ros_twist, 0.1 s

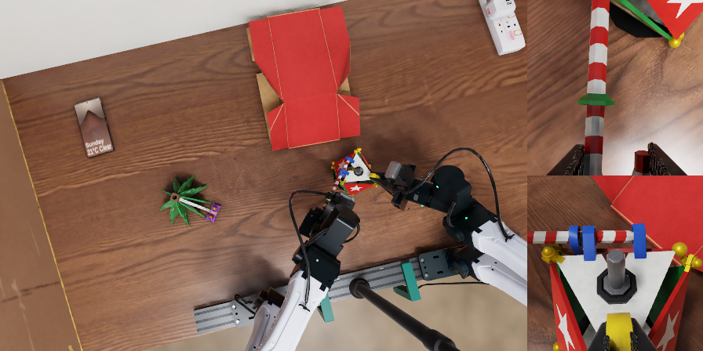R 257 -77 114, 54 68 -49, 79 -62 0, 10. L 192 65 104, 37 -30 -88, -64 -77 -1, 31. Camera 209 220 1043, 12 -3 -99, -23 -97 0

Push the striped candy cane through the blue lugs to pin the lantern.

right_twist: {linear: {x: 0.004, y: -0.006, z: -0.001}, angular: {x: 0.01, y: 0.00, z: -0.03}}
right_gripper: {position: 0.000}
left_twist: {linear: {x: 0.025, y: -0.020, z: -0.001}, angular: {x: 0.00, y: 0.00, z: 0.00}}
left_gripper: {position: 0.024}
